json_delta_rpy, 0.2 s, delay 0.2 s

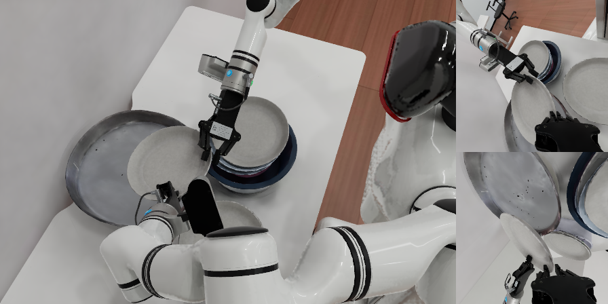R 372 47 233, 3 89 -46, -80 -26 -54, 18. L 410 147 216, 20 -63 -75, -52 58 -62, 4. Camera 183 471 1023, 17 -49 -86, -94 -34 0

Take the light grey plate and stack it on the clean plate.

{"right": {"position": {"x": -20.9, "y": -33.0, "z": -0.7}, "rotation": {"roll": -2.9, "pitch": -2.3, "yaw": 0.2}}, "left": {"position": {"x": -19.0, "y": 10.9, "z": -5.4}, "rotation": {"roll": 0.6, "pitch": -1.1, "yaw": 0.5}, "grip": 0.00}}
